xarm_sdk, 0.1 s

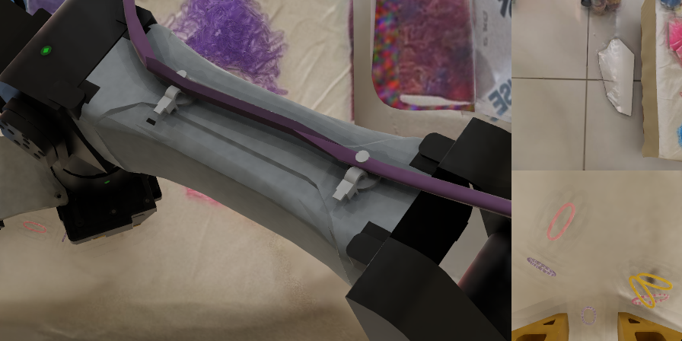R 242 8 13, -2 -4 -100, 95 31 -3, 22. L 270 352 306, 48 1 -88, -1 -100 -2, 93. Camera 54 2 790, 25 -13 -96, -1 -99 13
right.set_servo_cartesian([241.5, 8.5, 12.6, -178.4, 1.8, 108.1])
right.set_gripper_position(201)
left.set_servo_cartesian([269.6, 351.5, 306.4, -178.9, -28.5, -1.2])
left.set_gripper_position(850)

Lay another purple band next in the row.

right.set_servo_cartesian([234.7, 5.5, -9.3, -174.9, 2.8, 108.3])
right.set_gripper_position(158)
left.set_servo_cartesian([269.5, 351.4, 306.4, -178.9, -28.6, -1.2])
